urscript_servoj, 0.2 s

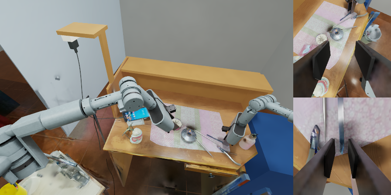R joints 8 52 9 -58 76 73 -35, 699 -456 26, 0 1 -100, 82 -57 0, 23. L joints -16 94 -15 -74 -68 65 0, 666 -116 252, 16 -55 -82, -96 -27 0, 45. Base. Camera 301 1 757, 72 0 -69, 0 -100 0
servoj([0.1438, 0.9111, 0.1652, -1.0139, 1.3318, 1.2778, -0.6046]) # right
rq_move(189) # right
servoj([-0.2858, 1.6371, -0.2604, -1.2989, -1.1898, 1.1293, 0.0015]) # left
rq_move(126) # left
set_base([0.000, 0.000, 0.0000])

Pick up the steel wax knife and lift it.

servoj([0.1415, 0.9128, 0.1652, -1.0100, 1.3318, 1.2753, -0.6053]) # right
rq_move(190) # right
rq_move(128) # left
set_base([0.000, 0.000, -0.0001])
